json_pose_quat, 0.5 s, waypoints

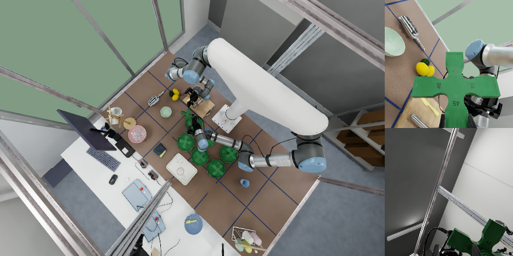R 260 -342 372, 77 39 51, 63 -33 -70, 48. L 319 -257 348, -46 -79 -40, -51 -13 85, 33. Camera 554 -51 1503, -13 -12 -98, -67 74 0
{"right": {"position": [0.260, -0.342, 0.372], "rotation": [0.567, -0.480, 0.120, -0.659], "gripper": 0.048}, "left": {"position": [0.319, -0.257, 0.348], "rotation": [0.547, 0.752, -0.366, -0.039], "gripper": 0.033}}

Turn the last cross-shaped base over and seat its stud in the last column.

{"right": {"position": [0.299, -0.329, 0.385], "rotation": [0.677, -0.510, -0.215, -0.486], "gripper": 0.000}, "left": {"position": [0.317, -0.207, 0.239], "rotation": [0.258, 0.773, -0.570, 0.108], "gripper": 0.000}}
